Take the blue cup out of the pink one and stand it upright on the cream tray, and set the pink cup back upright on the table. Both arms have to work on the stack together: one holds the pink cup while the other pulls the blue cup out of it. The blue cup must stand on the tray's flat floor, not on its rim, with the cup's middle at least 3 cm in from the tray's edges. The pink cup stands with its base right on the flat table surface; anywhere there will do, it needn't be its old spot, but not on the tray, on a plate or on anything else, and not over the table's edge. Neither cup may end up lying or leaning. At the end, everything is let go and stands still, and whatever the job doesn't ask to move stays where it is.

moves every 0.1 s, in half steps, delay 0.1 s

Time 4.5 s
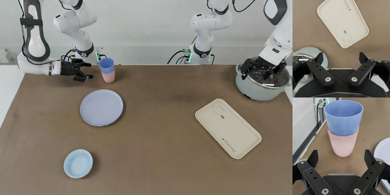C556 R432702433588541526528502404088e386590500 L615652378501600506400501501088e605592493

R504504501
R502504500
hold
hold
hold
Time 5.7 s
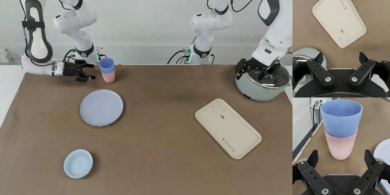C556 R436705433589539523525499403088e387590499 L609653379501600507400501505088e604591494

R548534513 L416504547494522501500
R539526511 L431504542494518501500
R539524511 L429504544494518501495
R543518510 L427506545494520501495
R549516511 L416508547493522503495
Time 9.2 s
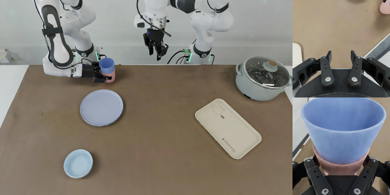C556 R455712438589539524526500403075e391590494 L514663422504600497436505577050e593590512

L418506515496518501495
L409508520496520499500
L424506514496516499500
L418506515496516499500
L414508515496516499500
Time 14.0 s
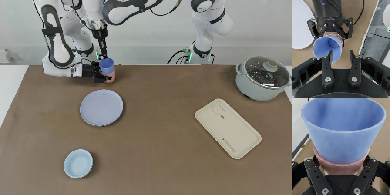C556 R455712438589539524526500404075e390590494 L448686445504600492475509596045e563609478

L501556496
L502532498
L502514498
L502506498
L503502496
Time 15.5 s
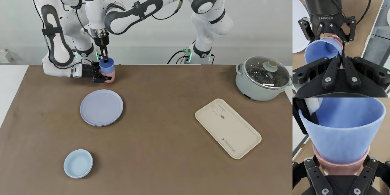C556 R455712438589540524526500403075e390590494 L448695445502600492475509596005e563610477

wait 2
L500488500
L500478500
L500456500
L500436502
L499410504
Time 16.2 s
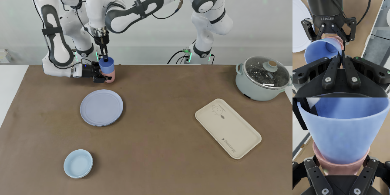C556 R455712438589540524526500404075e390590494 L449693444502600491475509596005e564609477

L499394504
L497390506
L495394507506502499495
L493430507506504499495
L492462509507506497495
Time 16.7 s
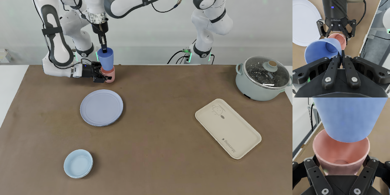C556 R455712438589539524526500404075e390590494 L450675443502599489472511595005e565607480

L490488510509506498495
L492500511509506498495
L490502508509506498495
L490502508509506498495
L489500506506504499495
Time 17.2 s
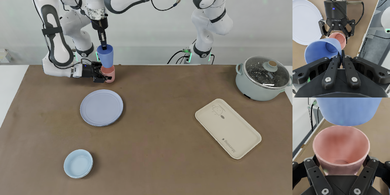C556 R455712438589539524526500404075e390590494 L450672444502599489473511596005e565606481

L487502502
L490502498
L494502499
L496500497
hold
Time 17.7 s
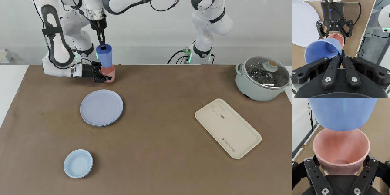C556 R455712438589539524526500404075e390590494 L448672445502600492475508596005e563608480

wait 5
L504500501
L504500501
L504500501
L504500501
L504500501
L504500501
L504500501
L504500501
L531500487
R500502500 L558500474
L560500472
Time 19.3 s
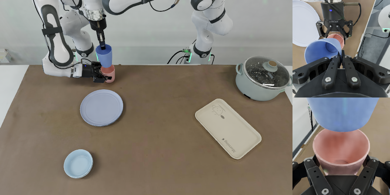C556 R455712438589539524526500404075e390590494 L449672444502600492474508596005e564607480

L574498463
R500504500 L580498462
R500504500 L589500461
R500504500 L571502470
R500504500 L573504471
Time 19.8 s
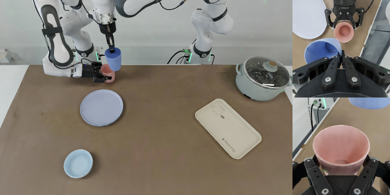C556 R455712438589539524526500404075e390590494 L462671437503600493474508596005e573601483

R500506500 L575504471
R500506500 L582506466
R500506500 L566504472
R500506500 L571502468
R500506500 L573502469
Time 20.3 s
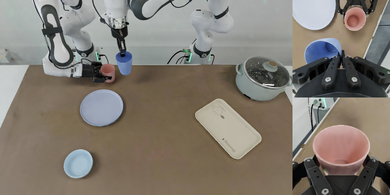C556 R455712438589539524527500404075e390590494 L476672431504600493474507596005e581596489

R500506498 L580504464
R500506498 L565502469
R500506498 L569502468
R500506498 L571504470
R500506498 L578504466
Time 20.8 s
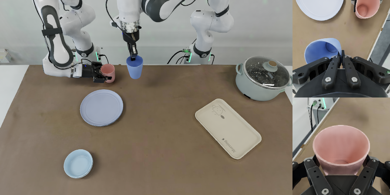C556 R455712438589539524526500403075e390590494 L489672425504600493474507596005e586593496

R500508498 L562504473
R500508500 L566504472
R500508500 L569504470
R500508500 L576506465
R500508500 L560506472
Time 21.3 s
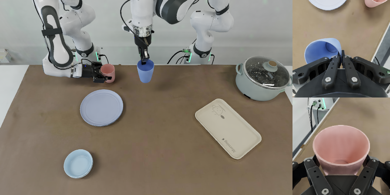C556 R455712438589538524526500403075e390590494 L503672418503600493474507596005e590591502

R500508498 L562506471
R500508498e495502495 L567506470
R500508498e495502495 L576508465
R500508500 L560506472
R500508500 L562506471
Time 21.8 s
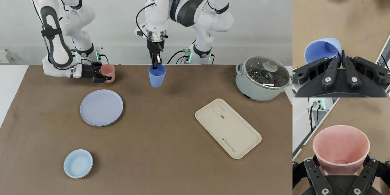C556 R455712438590537524525500403075e390590493 L517673412503600493473507596005e593591507

R500508500 L562508471
R500508500 L572508464
R500508500 L556508472
R500508500 L560508471
R500508500 L563510469
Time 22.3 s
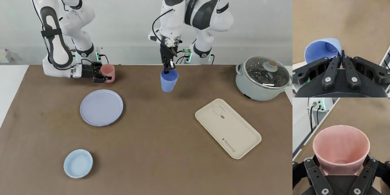C556 R455712438590537524525500403075e390590493 L530673405503600493473507596005e595590509

R500508500 L572510464
R500508500 L556508472
R500508500 L558510470
R498508500 L561510469
R498508500 L570512464
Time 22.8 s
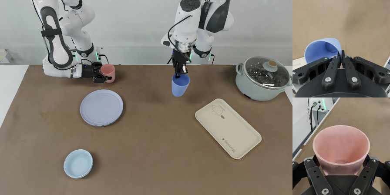C556 R455712438590537524525500403075e390590493 L543675399503600493473507596005e596590510

R498508500 L556510470
R498508500 L559512468
R498508500 L561512467
R498508500 L570514462
R498508500 L555512467
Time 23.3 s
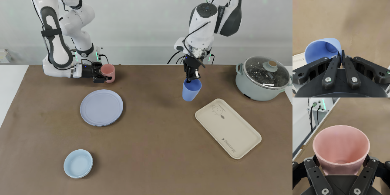C556 R455712438590537524525500403075e390590493 L557676394502600493473507596005e598590509

R498508500 L560514464
R498508500 L560518460
R498508500 L570522454
R498508500e486502501 L556522460
R498508500e486502501 L559526456
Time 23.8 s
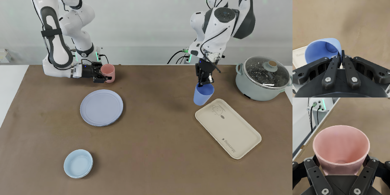C556 R455712438590537524525500403075e390590493 L570677388501600493473507596005e599590508

R498508500 L560530450
R498508500499498506490 L569532444498506498495
R498508500497498506490 L556530449499506496495
R498508500497498506490 L558534448499504496495
R498508500497498506490 L561534444499504496495
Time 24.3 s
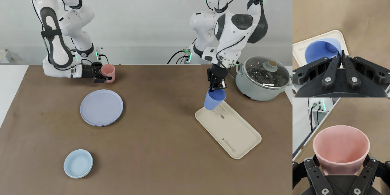C556 R456712438590537524525500403075e389590492 L583680384500600493472507596005e601590505

R498508500497498506490 L571536438499506496495
R498508500497498506490 L560530442499506496495
R498508500499498506490 L560536440499506494495
R498508500499498506490 L560542438499506494495
R498508500499498506490e480502507 L567550435497506493495
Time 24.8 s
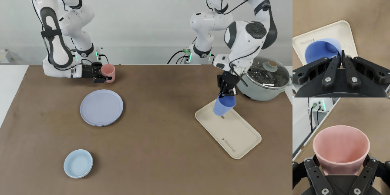C556 R456712438590537524525500403075e389590492 L595684378500600493472507596005e602590500

R498508500499498506490e479502506 L553544443499506496495
R496508499497498506490 L549554446499504496495
R496508499497498508490 L540558450499504496495
R496508499497498508490 L535558454499506496495
R496508499497498508490 L526558458499506496495
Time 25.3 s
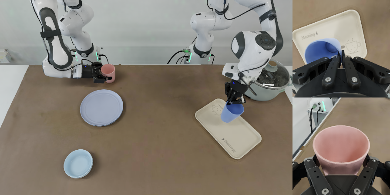C556 R456712438590536524525501403075e388591492 L605692373500600492472507596005e604592493

R496508501497498508490 L519556465499506494495
R496508501497498508490 L512550468499506494495
R496508501497498508490 L507540473499506496495
R496508501497498508490 L504534476499506496495
R496508501497498508490 L504532478497506495495
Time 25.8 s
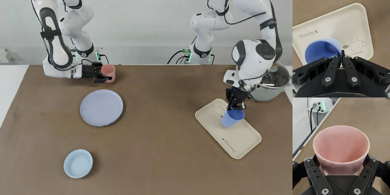C556 R456712438590536524525500403075e388591492 L608699371500600493472507596005e605593488

R496508501497498508490 L504532480497506495495
R494508501497498508490 L504532480497506495495
R494508501497498508490 L503534482499506496495
R494508501499498508490 L503536484499506496495
R494508501499498508490 L503532484499506496495
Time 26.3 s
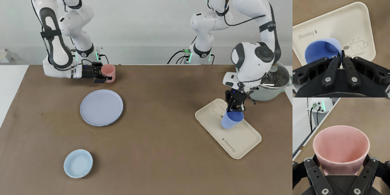C556 R456712438590536524525500403075e388591492 L608702370500600493472507596005e605593487

R494508501499498508490e470504511 L503528484499504496495
R494508501499498508490e470504511 L503522484499504496495
R494508501499498508490 L503518484497504495495
R494508501499498508490 L503516484497506495495
R494508501499498508490 L503518484497506495495
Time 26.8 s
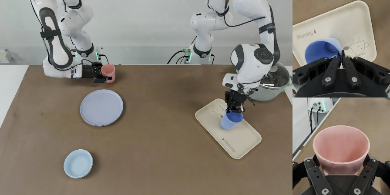C556 R456712438590536524525500403075e387591492 L608704370500600493472507596005e605594486

R494508501499498508490 L500516488499504496495
R494508501499498508490 L500514490
R494508501499498508490 L497508493
R494508501499498508490 L497504493
R494508501499498508490 L497504493
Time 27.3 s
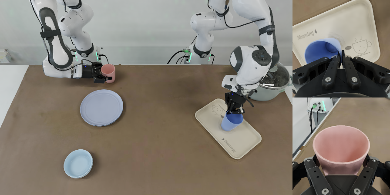C556 R456712438590536524525500403075e387591492 L609705369502600492475509596005e605594484

R494508501499498508490 L497504493
R494508501499498508490 L497504495
R494508501499498508514 L497504495500500500530
R494508501499498508513 L497504495500500500530
R494508501499498508513 L497504495500500500530
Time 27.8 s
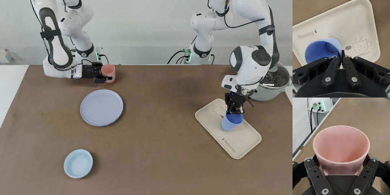C556 R456712438590536524525500403077e387591492 L608705368502600492475509596011e605594484

R496504501499498508508 L498502498502498500518
R499498506 L502494498500498500505
R501492506 L502488500
R503486505 L502488502
R504486503 L501492504
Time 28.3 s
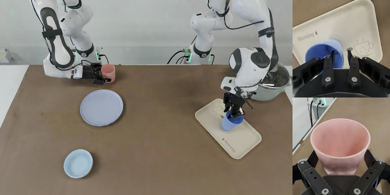C556 R455715438588541524527500404088e387591492 L608707367502600491475509596035e605595483

R504488503 L501494508
R502494502 L502494509
L502496509
R496502501 L502496509
R475494493 L500474510
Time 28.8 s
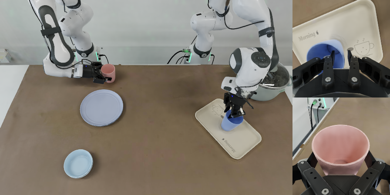C556 R456713438589539524526500404088e382591495 L608706367502600491475509596035e605594484

R454484487 L500454512
R427462476 L498424512
R410438467 L498402512
R413418464499504494500 L496396511
R419408465499504492500 L494400511
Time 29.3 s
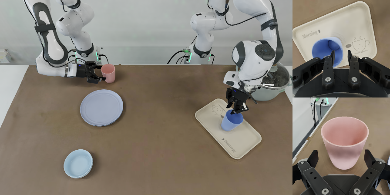C556 R446711437587542525527501404088e379592498 L608696368503600492474509596035e605593487

R449428476499502494500 L495434507
R476454487 L493468503
R496478497 L492494501
R504492501504494501500 L492508499
R504498503504494503500 L492510497
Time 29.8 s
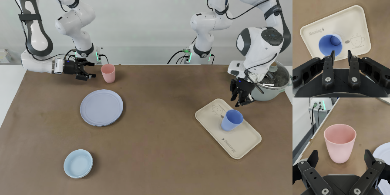C556 R437701433590539521524498403088e370595508 L609685370504600491474510596035e604592493

R502500502504496503500 L492508497
L492508497
R496502497 L492508497
R494504497 L493506495
R494504497 L495502495
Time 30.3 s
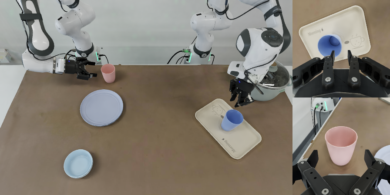C556 R438700434589539524526499403088e371594508 L608686370503600492474509596035e604592493

R494504499 L497498495
R498502500 L499496496
L499496494
L499496496
L501498496
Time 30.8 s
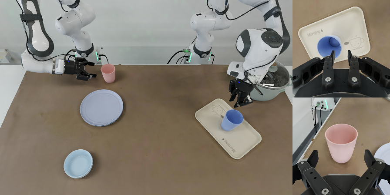C556 R437701433588540524526501403088e373594507 L608686370502600492474508596035e604592492

hold
hold
hold
hold
hold
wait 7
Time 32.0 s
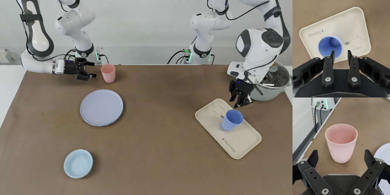C556 R437701433588540524526500404088e373594507 L608686370502600491475509596035e604592492

hold
hold
hold
hold
hold
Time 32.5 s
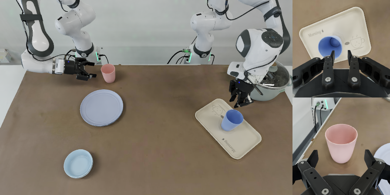C556 R437701433588540524526500404088e372594507 L608686370502600491475509596035e604592492

done
